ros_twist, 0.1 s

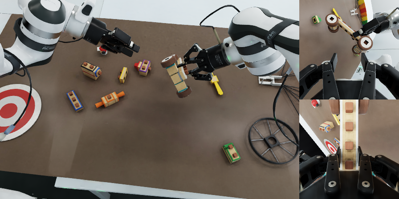R 507 -51 180, -1 79 -62, -51 -53 -67, 32. L 513 120 252, -4 -85 -53, -33 -49 81, 55. Camera -7 8 859, 49 6 -87, 10 -99 -1

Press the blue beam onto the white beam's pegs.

right_twist: {linear: {x: -0.052, y: 0.035, z: -0.042}, angular: {x: -0.41, y: -0.40, z: 0.04}}
right_gripper: {position: 0.000}
left_twist: {linear: {x: -0.029, y: 0.110, z: -0.061}, angular: {x: 0.44, y: 0.37, z: 0.27}}
left_gripper: {position: 0.054}
